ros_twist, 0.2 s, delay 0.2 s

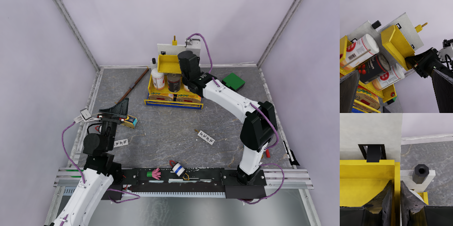R 490 -60 281, 96 -11 -25, -11 -99 1, 5. L 254 234 298, 96 -10 28, -29 -47 83, 81. Camera -108 16 857, 49 3 -87, 1 -100 -3

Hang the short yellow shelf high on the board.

right_twist: {linear: {x: 0.032, y: 0.010, z: 0.043}, angular: {x: 0.07, y: 0.03, z: -0.02}}
right_gripper: {position: 0.000}
left_twist: {linear: {x: 0.000, y: 0.000, z: 0.000}, angular: {x: 0.00, y: 0.00, z: 0.00}}
left_gripper: {position: 0.080}
